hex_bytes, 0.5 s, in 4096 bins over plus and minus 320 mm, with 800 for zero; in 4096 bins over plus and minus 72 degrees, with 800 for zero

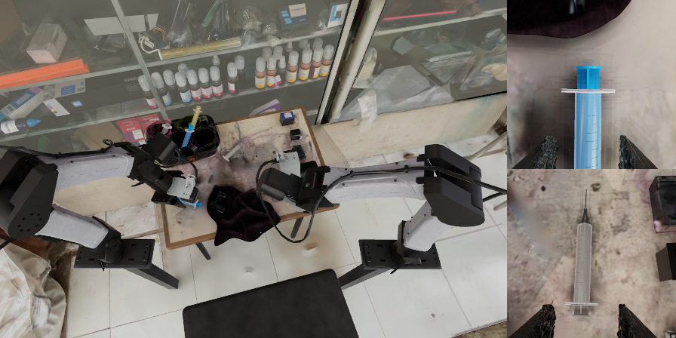R 81 766 378, -12 76 64, 98 0 18, 40. L -217 821 340, 40 91 -12, -27 0 -96, 40. Camera 837, -1 88 48, 100 1 0

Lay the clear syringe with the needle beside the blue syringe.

8087C695B81781081892B85489C56A8ED7E55EB934
